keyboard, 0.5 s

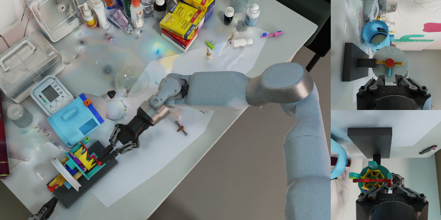R -183 1148 271, -71 25 -66, 68 -2 -73, 10. L -316 1158 159, 52 2 85, 1 -100 2, 25. Camera 1280, 0 94 35, 100 0 0

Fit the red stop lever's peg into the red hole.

R> f1 s1 z14
